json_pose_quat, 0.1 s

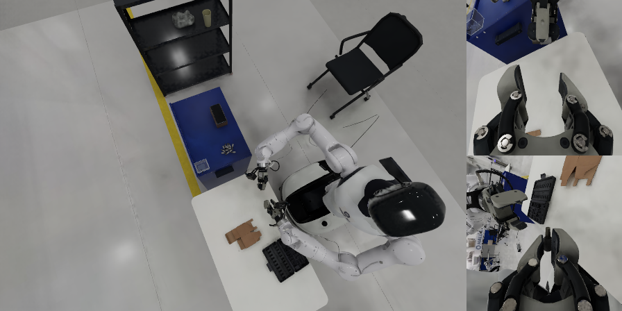R 371 -325 192, 44 83 -34, 28 -48 -83, 10. L 384 -233 209, -4 -93 -37, -88 21 -43, 45. Camera 641 -246 1531, -15 -27 -95, -88 48 0
{"right": {"position": [0.371, -0.325, 0.192], "rotation": [0.508, -0.818, -0.001, -0.272], "gripper": 0.010}, "left": {"position": [0.384, -0.233, 0.209], "rotation": [0.302, 0.410, -0.718, 0.475], "gripper": 0.045}}

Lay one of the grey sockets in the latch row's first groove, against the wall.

{"right": {"position": [0.370, -0.313, 0.191], "rotation": [0.513, -0.811, 0.000, -0.281], "gripper": 0.001}, "left": {"position": [0.382, -0.245, 0.206], "rotation": [0.304, 0.406, -0.720, 0.473]}}
